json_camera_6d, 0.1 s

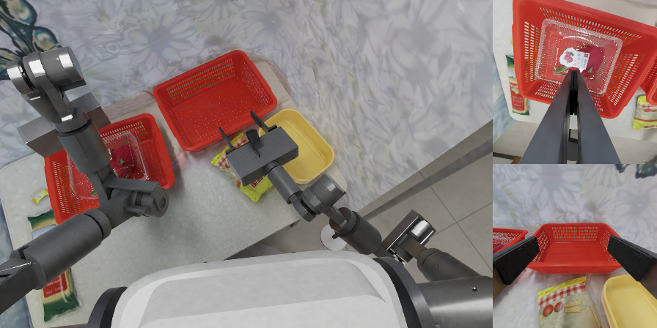R -23 -110 902, -49 -68 55, 86 -47 18, 94. L -413 -41 854, -8 35 93, 81 -52 27, 0. Camera 997, 0 -36 -93
{"right": {"position": [-0.023, -0.110, 0.902], "rotation": [-0.138, -0.560, -0.817, 0.861, -0.475, 0.180], "gripper": 0.094}, "left": {"position": [-0.413, -0.041, 0.854], "rotation": [-0.579, -0.780, 0.238, 0.811, -0.521, 0.266], "gripper": 0.000}}

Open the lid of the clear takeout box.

{"right": {"position": [-0.023, -0.110, 0.902], "rotation": [-0.138, -0.560, -0.817, 0.861, -0.475, 0.180], "gripper": 0.094}, "left": {"position": [-0.404, -0.014, 0.867], "rotation": [-0.538, -0.841, 0.066, 0.783, -0.469, 0.408], "gripper": 0.000}}
